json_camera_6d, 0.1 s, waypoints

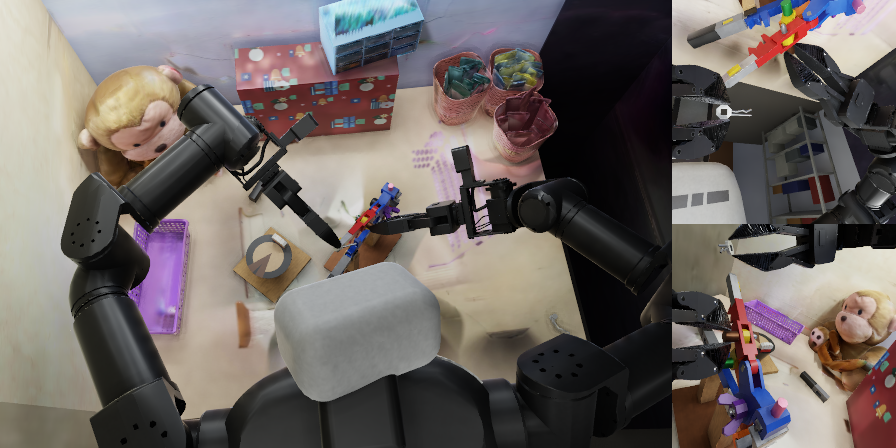R 82 7 1133, -91 14 40, 37 -18 91, 13. L -2 33 1030, 69 69 20, 16 12 -98, 17. Camera 1266, -2 -35 -93
{"right": {"position": [0.082, 0.007, 1.133], "rotation": [-0.203, -0.973, -0.109, 0.373, -0.180, 0.910], "gripper": 0.013}, "left": {"position": [-0.002, 0.033, 1.030], "rotation": [0.702, -0.712, 0.025, 0.160, 0.123, -0.979], "gripper": 0.017}}

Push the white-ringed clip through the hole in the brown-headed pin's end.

{"right": {"position": [0.082, 0.007, 1.133], "rotation": [-0.205, -0.972, -0.115, 0.372, -0.187, 0.909], "gripper": 0.000}, "left": {"position": [-0.022, 0.025, 1.048], "rotation": [0.562, -0.811, 0.161, 0.192, -0.062, -0.979], "gripper": 0.000}}
